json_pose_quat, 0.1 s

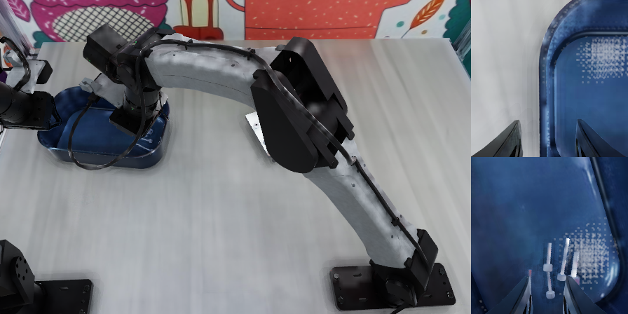R 328 150 52, 20 28 -94, 89 -45 5, 25. L 348 332 56, 40 -11 -91, -14 -99 5, 39. Camera -118 -12 636, 53 -5 -85, -5 -100 3
{"right": {"position": [0.328, 0.150, 0.052], "rotation": [0.068, -0.836, -0.519, -0.161], "gripper": 0.025}, "left": {"position": [0.348, 0.332, 0.056], "rotation": [0.041, 0.975, -0.062, 0.209], "gripper": 0.039}}

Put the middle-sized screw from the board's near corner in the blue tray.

{"right": {"position": [0.321, 0.140, 0.121], "rotation": [0.077, -0.833, -0.517, -0.181], "gripper": 0.026}, "left": {"position": [0.338, 0.337, 0.101], "rotation": [0.039, 0.970, -0.063, 0.233], "gripper": 0.040}}
